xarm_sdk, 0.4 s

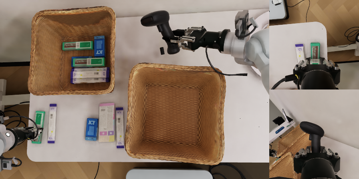R 721 10 181, 29 87 -40, 71 -48 -52, 35. L 414 531 16, 18 -1 -98, 7 100 0, 36. Camera 433 45 905, 15 10 -98, 0 -99 -10
right.set_servo_cartesian([720.6, 9.6, 180.6, -128.0, -49.0, 11.9])
right.set_gripper_position(334)
left.set_servo_cartesian([414.3, 531.0, 15.8, 179.9, 10.1, 176.1])
left.set_gripper_position(341)

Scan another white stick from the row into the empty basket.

right.set_servo_cartesian([720.5, 9.5, 180.4, -127.9, -49.0, 11.9])
right.set_gripper_position(0)
left.set_gripper_position(259)
